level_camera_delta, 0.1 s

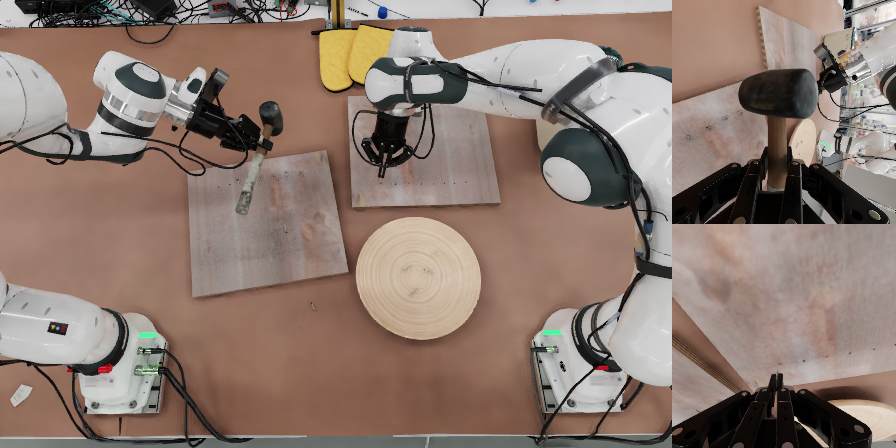R 90 974 512, -12 87 -48, 97 1 -24, 6. L -190 841 510, 80 57 -17, 56 -82 -11, 26. Camera 1034, -3 93 35, 100 3 0

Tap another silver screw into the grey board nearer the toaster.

R503502499500500499494 L500500500500500500474
